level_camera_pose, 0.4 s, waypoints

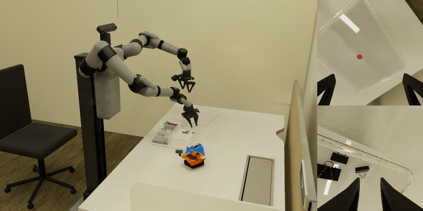R 218 799 1831, 29 96 -5, 94 -28 18, 27. L 191 654 2123, 0 100 0, -42 0 91, 89. Camera 850, 0 34 94, 100 0 0
R555700708529596495594472518027 L548663781500600500458500591089

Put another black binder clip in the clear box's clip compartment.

R554685706528596494594474522027
